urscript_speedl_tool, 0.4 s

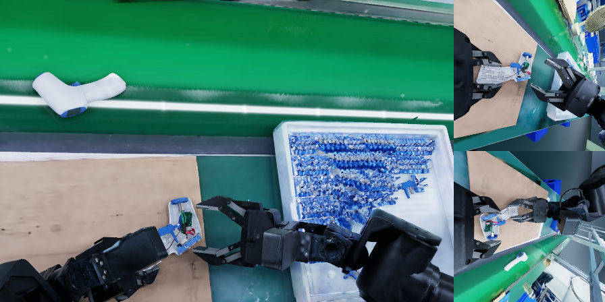R 219 774 155, -82 55 17, -3 -33 94, 64. L 136 834 111, 64 70 30, 44 -1 -90, 42. Camera 856, 30 89 34, 95 -32 0

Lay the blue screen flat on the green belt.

speedl(in_tool([-0.001, -0.038, -0.011, -0.59, -0.43, 1.05]), a=5) # right
rq_move(101) # right
speedl(in_tool([0.002, 0.001, 0.000, 0.00, 0.00, 0.00]), a=5) # left
rq_move(255) # left
